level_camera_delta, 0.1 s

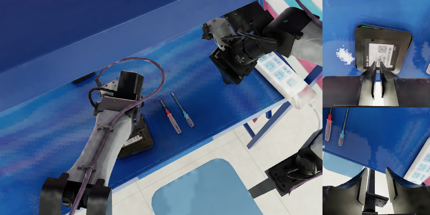R 185 693 415, -33 91 24, 60 1 80, 39. L -95 795 280, -17 94 29, 88 1 47, 7. Camera 841, 0 91 42, 100 0 0

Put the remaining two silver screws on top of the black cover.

R500500500500500500501 L501504502500500500499
